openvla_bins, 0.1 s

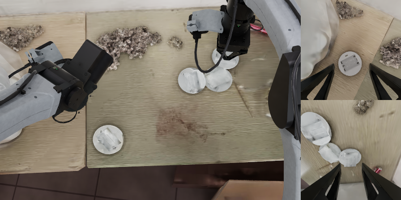R 182 -125 896, 0 41 91, 11 -91 40, 51. L -202 -29 850, -34 -11 94, 82 -52 23, 81. Camera 839, 1 -36 -93

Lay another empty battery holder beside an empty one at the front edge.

128 130 133 128 129 128 130 128 128 128 128 128 128 212
